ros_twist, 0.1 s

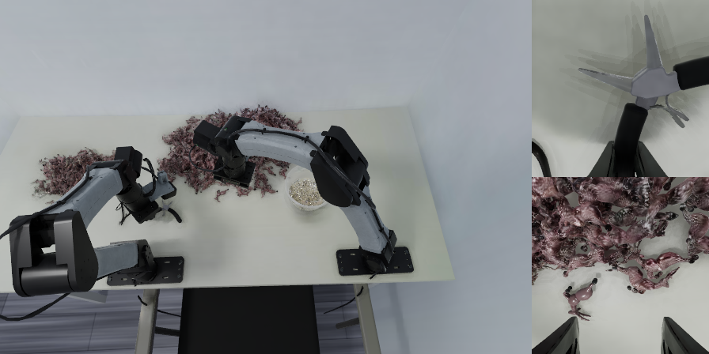R 227 66 67, 4 9 -99, -30 -95 -10, 52. L 158 318 21, 0 0 -100, -75 -66 0, 13. Camera -179 -17 837, 48 -1 -88, -4 -100 -1

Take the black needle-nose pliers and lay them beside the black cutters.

right_twist: {linear: {x: 0.000, y: 0.000, z: 0.000}, angular: {x: 0.00, y: -0.01, z: -0.03}}
right_gripper: {position: 0.051}
left_twist: {linear: {x: 0.000, y: 0.000, z: 0.000}, angular: {x: 0.00, y: 0.00, z: 0.00}}
left_gripper: {position: 0.000}
